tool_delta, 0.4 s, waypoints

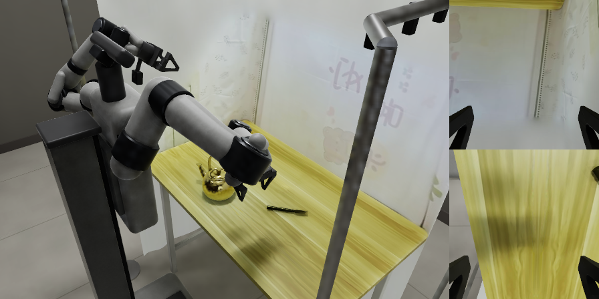R 88 762 878, 1 100 -1, 82 -1 58, 89. L -193 478 1223, 64 61 47, -61 3 79, 89. Camera 945, 0 56 83, 100 0 0

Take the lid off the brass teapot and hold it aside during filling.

R514498503499494488444
